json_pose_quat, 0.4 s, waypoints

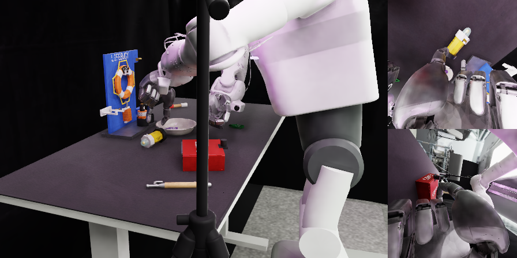R 230 111 95, -62 75 -23, -70 -40 59, 0, tips -40 -92 187, -41 -97 188, -28 -78 95, -8 -81 90, 11 -88 80. L 455 136 81, 7 27 -96, 96 -26 0, 48, tips -54 71 192, -52 129 193, -28 84 91, -7 86 85, 10 93 75. Camera -27 1183 391, 30 -91 -28, -95 -31 0
{"right": {"position": [0.230, 0.111, 0.095], "rotation": [0.069, -0.567, 0.543, 0.615], "gripper": 0.000, "thumb": [-0.040, -0.092, 0.187], "index": [-0.041, -0.097, 0.188], "middle": [-0.028, -0.078, 0.095], "ring": [-0.008, -0.081, 0.090], "little": [0.011, -0.088, 0.080]}, "left": {"position": [0.455, 0.136, 0.081], "rotation": [0.087, -0.787, -0.600, -0.112], "gripper": 0.048, "thumb": [-0.054, 0.071, 0.192], "index": [-0.052, 0.129, 0.193], "middle": [-0.028, 0.084, 0.091], "ring": [-0.007, 0.086, 0.085], "little": [0.010, 0.093, 0.075]}}

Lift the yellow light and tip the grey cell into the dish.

{"right": {"rotation": [0.069, -0.567, 0.543, 0.616], "thumb": [-0.041, -0.092, 0.187]}, "left": {"position": [0.460, 0.149, 0.026], "rotation": [0.084, -0.787, -0.601, -0.112], "gripper": 0.051}}
